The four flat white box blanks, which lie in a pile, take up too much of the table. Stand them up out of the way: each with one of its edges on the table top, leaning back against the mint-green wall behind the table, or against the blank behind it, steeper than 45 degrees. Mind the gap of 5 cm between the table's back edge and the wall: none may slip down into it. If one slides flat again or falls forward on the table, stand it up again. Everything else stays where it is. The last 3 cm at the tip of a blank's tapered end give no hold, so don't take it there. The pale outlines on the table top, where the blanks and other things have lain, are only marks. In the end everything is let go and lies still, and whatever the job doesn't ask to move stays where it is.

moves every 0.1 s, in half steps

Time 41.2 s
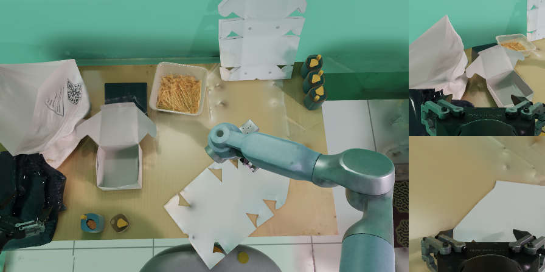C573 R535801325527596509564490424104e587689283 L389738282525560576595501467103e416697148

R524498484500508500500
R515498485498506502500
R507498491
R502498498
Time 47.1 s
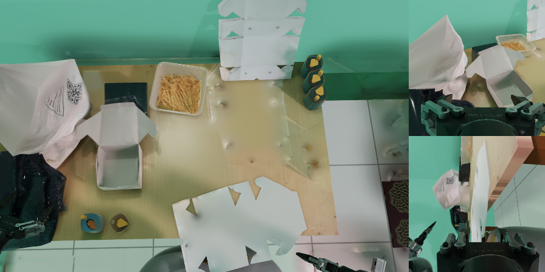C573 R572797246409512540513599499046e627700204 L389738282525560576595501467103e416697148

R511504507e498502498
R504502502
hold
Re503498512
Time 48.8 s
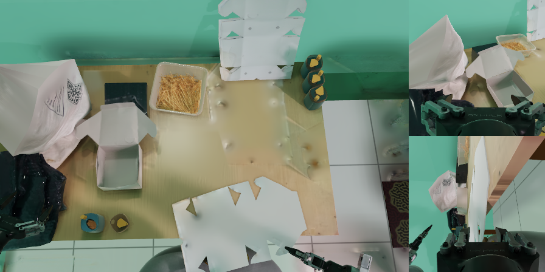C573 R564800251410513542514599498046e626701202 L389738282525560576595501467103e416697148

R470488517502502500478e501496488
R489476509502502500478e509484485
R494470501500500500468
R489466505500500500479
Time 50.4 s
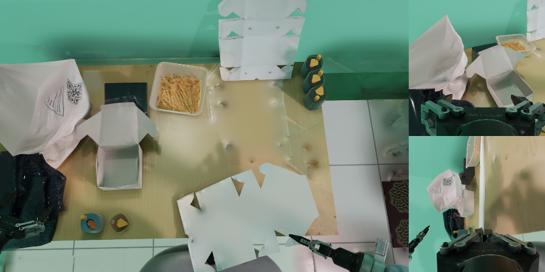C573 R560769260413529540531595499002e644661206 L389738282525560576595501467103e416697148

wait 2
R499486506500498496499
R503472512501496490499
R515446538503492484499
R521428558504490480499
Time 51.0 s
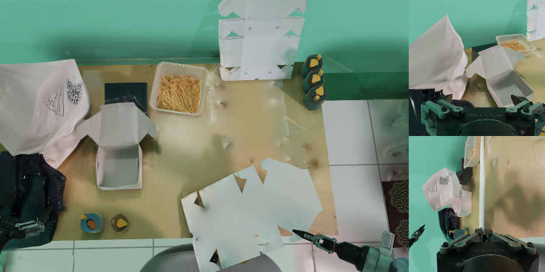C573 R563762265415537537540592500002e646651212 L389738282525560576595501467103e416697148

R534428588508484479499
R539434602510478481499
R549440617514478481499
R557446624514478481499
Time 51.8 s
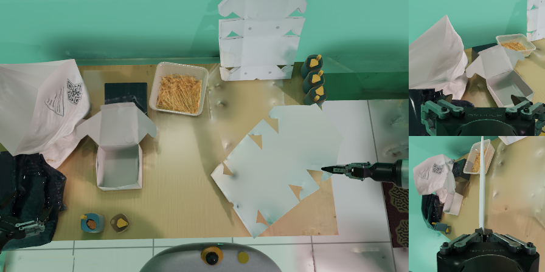C573 R580742306418554517557577529002e645654215 L389738282525560576595501467103e416697148

R521422647524474478499e489484616
R512412654525466468499e482442647
R497382666534460455499e476408650
R491354680546454442499e470376652
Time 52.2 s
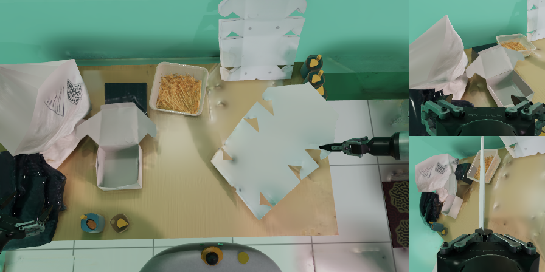C573 R577737317418556513557573539002e644656225 L389738282525560576595501467103e416697148

R482338673557452431499e470362630
R477326663565452424499e470354606
R470336646573450424499e468360583
R459356621573450432499e470380564
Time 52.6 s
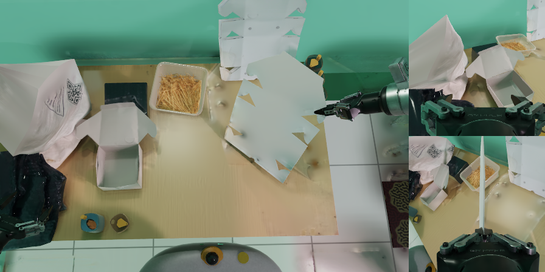C573 R570718340439578515560533573002e640642243 L389738282525560576595501467103e416697148

R449400596563450452499e467412557
R446456565543456474499
R469506551530460481499
R473502558531456487499
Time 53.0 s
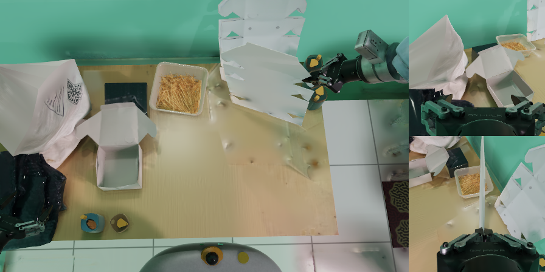C573 R560709355449583524533493594002e633631255 L389738282525560576595501467103e416697148

R484514563529456491499
R496524566529458493499
R512536563522466498499
R525542559518474504499
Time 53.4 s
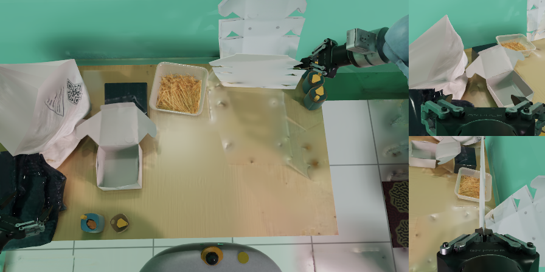C573 R557713365445580523505476597002e627631265 L389738282525560576595501467103e416697148

R546544548509484509499e483550533
R555542535503492512499e483554529
R554534527501498512499
R545526518499498508499
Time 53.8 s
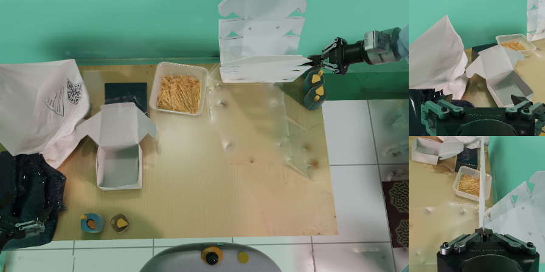C573 R566722372436574520498472596002e623641270 L389738282525560576595501467103e416697148

R525512512
R511504507
R502496504
R500496502
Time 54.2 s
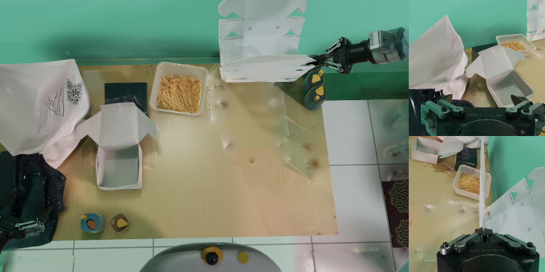C573 R568723373435573520498472596002e622643272 L389738282525560576595501467103e416697148

hold
R499502506498500502499
R499506512
R502506520494502499499
R504502524490502499499
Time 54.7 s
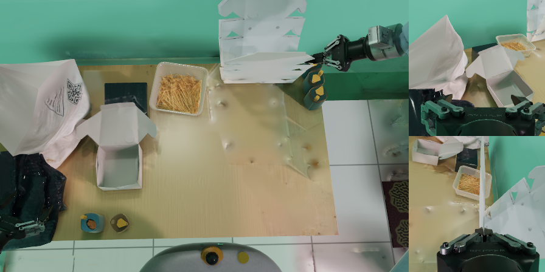C573 R567724376435574517498475597002e619644275 L389738282525560576595501467103e416697148

R504500524496502500514
R506502521500502498510
R504498522501504490509
R491492527504504480500
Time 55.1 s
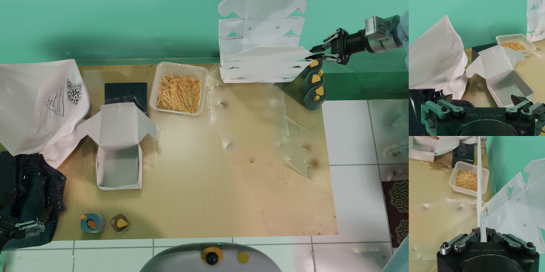C573 R568724380439577518499476597011e614644280 L389738282525560576595501467103e416697148

R488484545506504474506
R489484557507506470506
R494488568507508469511
R501488572507508470508
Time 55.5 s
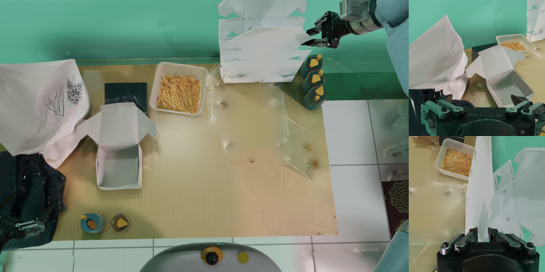C573 R566722390455586523498473596019e607638285 L389738282525560576595501467103e416697148

R503490577509508473514
R507490579510510475511
R507494577514510477517e437518530
R505500573516508479512e443524527
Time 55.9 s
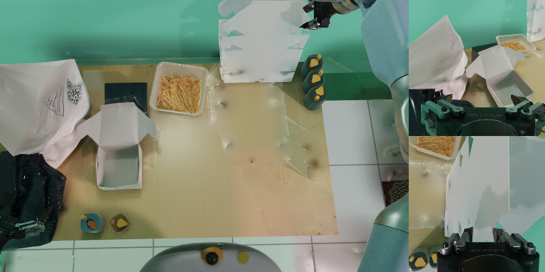C573 R566721408476591533497465594038e591639293 L389738282525560576595501467103e416697148

R499502556513506489514
R502500544513506491509
R508500525507504495506
R506502505
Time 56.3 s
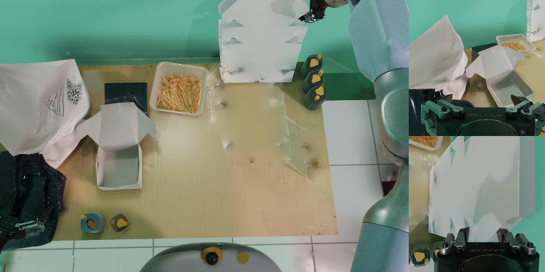C573 R566721415481590540498459591049e585641295 L389738282525560576595501467103e416697148

hold
R504502498
hold
hold
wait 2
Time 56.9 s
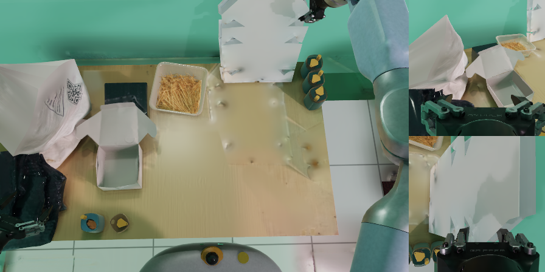C573 R566721415481590540497459591049e585641295 L389738282525560576595501467103e416697148

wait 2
R508488501502500500500
R514478501
R520468504506500501500
R518466504506500501500
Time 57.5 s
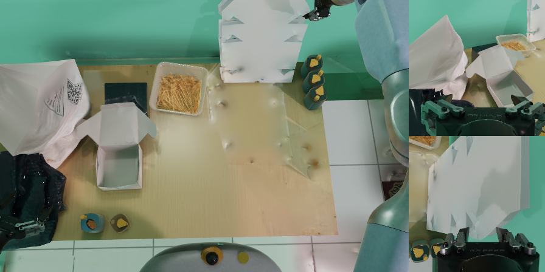C573 R569717415481589542498457590049e590638293 L389738282525560576595501467103e416697148

R519472492506500499500
R514476483508500499500
R503494450510500497512
R493512425511500495512
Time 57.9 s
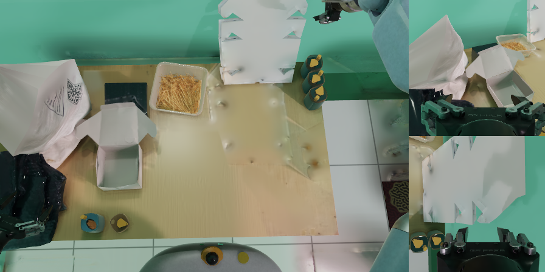C573 R575714410485586549500450587056e604633285 L389738282525560576595501467103e416697148

R479524402510496497520
R475526397512496497514e596508422
R481524400511498495518e583520427
R474522407510498497512
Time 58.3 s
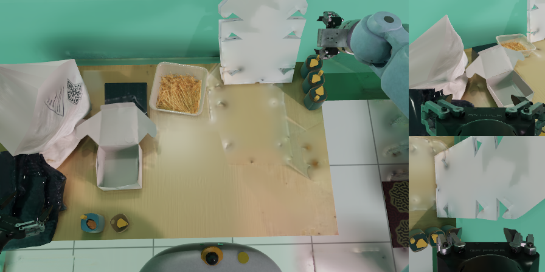C573 R575719391489582557499443582077e622633271 L389738282525560576595501467103e416697148

R476516432508496499511
R484512452504498500506
R492502481
R492498495
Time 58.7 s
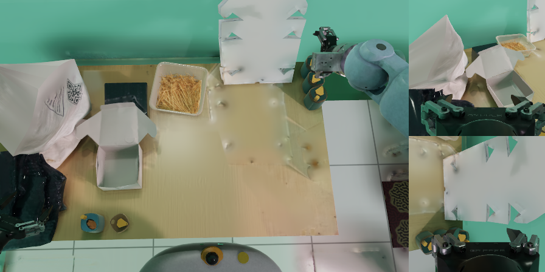C573 R572721383489580559498441581085e627634265 L389738282525560576595501467103e416697148

R498496502
R498496502
R498496502
R498496502
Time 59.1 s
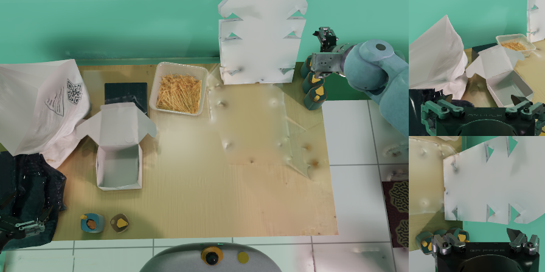C573 R572721383489580559498441581085e627634265 L389738282525560576595501467103e416697148

R500496502
hold
hold
hold
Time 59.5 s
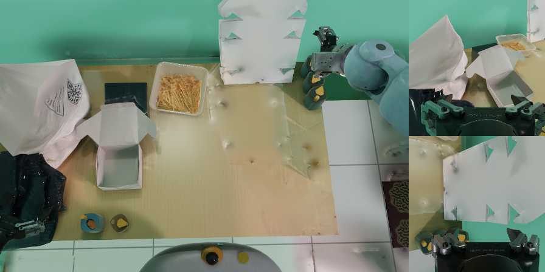C573 R572721383489580559498441580085e627634265 L389738282525560576595501467103e416697148

hold
hold
hold
hold
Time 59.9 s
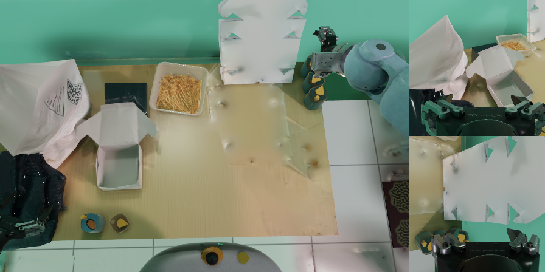C573 R572721383489580559498441580085e627634265 L389738282525560576595501467103e416697148

done
